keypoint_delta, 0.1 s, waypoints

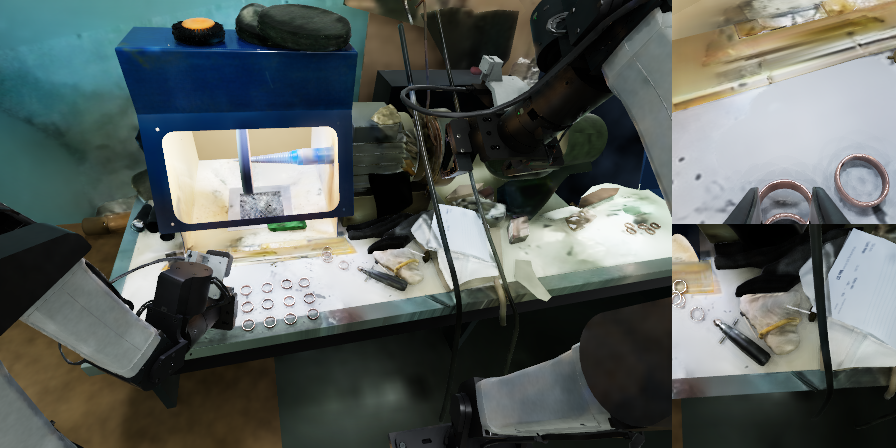R 225 246 402, -9 88 47, 99 1 17, 98. L -178 547 380, 9 56 83, 99 0 -10, 21. Camera 569, 5 68 73, 100 -8 0

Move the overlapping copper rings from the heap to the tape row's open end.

R500500500500499500500499500 L501503501491500501511501499
